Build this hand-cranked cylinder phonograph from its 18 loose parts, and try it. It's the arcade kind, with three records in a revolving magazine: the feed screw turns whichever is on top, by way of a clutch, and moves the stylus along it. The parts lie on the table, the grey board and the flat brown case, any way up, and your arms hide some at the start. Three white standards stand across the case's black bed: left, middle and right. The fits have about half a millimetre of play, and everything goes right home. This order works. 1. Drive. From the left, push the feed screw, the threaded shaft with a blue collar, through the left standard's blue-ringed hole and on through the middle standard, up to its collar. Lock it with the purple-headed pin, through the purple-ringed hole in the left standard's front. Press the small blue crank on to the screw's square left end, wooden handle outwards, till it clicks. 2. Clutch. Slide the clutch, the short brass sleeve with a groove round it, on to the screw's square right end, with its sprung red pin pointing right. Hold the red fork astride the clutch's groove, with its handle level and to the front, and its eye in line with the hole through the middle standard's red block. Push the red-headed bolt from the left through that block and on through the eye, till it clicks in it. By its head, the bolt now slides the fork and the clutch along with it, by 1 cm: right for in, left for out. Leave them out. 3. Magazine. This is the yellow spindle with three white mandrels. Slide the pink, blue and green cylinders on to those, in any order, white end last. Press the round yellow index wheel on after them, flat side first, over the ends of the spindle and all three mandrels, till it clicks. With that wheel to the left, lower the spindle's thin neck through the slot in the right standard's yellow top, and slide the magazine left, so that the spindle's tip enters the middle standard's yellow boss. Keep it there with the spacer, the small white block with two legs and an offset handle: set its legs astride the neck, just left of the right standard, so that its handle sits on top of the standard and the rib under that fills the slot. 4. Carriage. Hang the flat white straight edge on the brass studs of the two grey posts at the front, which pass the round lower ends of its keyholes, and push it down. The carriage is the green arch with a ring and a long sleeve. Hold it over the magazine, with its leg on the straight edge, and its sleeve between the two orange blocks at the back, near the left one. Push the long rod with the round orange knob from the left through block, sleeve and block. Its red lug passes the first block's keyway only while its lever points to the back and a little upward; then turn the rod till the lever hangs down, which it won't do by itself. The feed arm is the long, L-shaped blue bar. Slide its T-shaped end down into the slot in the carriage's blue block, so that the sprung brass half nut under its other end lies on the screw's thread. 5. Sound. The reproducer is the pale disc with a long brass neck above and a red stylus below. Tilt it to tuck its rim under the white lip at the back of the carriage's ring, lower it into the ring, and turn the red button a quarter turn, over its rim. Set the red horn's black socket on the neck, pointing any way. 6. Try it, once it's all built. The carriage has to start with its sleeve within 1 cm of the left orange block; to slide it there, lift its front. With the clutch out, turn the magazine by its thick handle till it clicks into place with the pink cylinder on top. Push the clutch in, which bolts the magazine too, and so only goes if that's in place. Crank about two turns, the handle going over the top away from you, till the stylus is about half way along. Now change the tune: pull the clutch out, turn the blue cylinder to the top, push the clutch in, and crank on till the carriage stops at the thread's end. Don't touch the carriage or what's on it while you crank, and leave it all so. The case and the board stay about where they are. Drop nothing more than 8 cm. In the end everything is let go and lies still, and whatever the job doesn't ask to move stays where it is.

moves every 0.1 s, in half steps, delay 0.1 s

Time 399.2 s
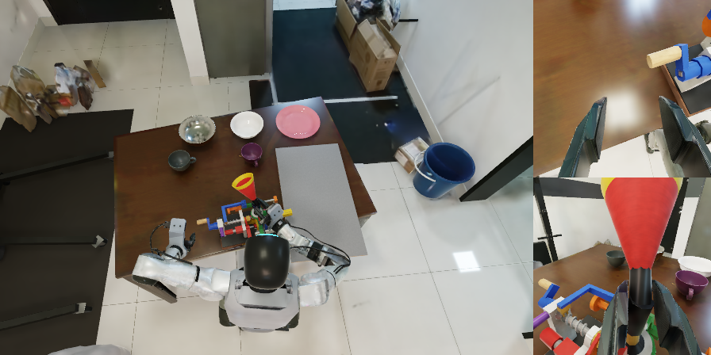C559 R492754377432487572573502569022e562759319 L431771352510561579599500488049e428702303

R498540496492500490490
R500542496489500488490
R500542498489500488490
R500542496489500488490
R500540496491500488490
R500540496491500488490
R500540496491500488490
R500540498489500488490
R500540498489500488490
R500540496489500488490
R500540496491500488490
R500540496491500488490
R500530498492500490490
R502520500494500494490
R504526500492500492490
R504534500490500490490
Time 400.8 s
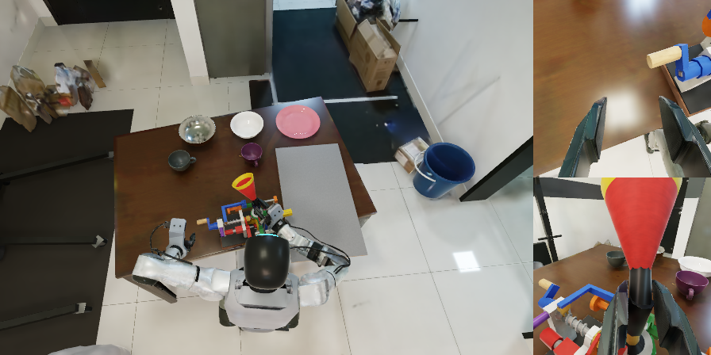C559 R492754377432487572573503569022e562759319 L431771352510561579599500488049e428702303

R500536496490498490490
R494538490490498490490
R494536492490498490490
R494532494492498490490
R500532498492500490490
R504532502492502490490
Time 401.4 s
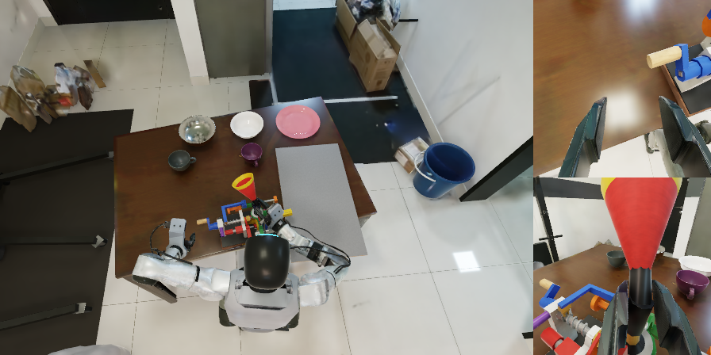C559 R492754377432487572572503569022e563759319 L431771352510561579599500488049e428702303

R506532504492504490490
R506536504491504488490
R508538504491504488490
R504538500491502488490
R500536498492500490490
R500536498492500490490
R502536498492500490490
R502536498492500490490
R502536498492500490490
R502536498491502488490
R502536498489502488490
R502536498489502488490
